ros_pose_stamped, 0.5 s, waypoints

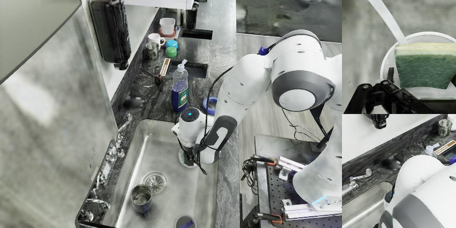R 492 -109 41, -6 -11 -99, -17 98 -9, 81. Camera 474 472 992, 13 -65 -74, -98 -19 0
pose: {position: {x: 0.4916, y: -0.1094, z: 0.0410}, orientation: {x: 0.083, y: -0.995, z: 0.050, w: 0.034}}
gripper: {position: 0.0815}

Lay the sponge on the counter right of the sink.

pose: {position: {x: 0.4900, y: -0.1083, z: 0.0440}, orientation: {x: 0.081, y: -0.995, z: 0.049, w: 0.034}}
gripper: {position: 0.0419}
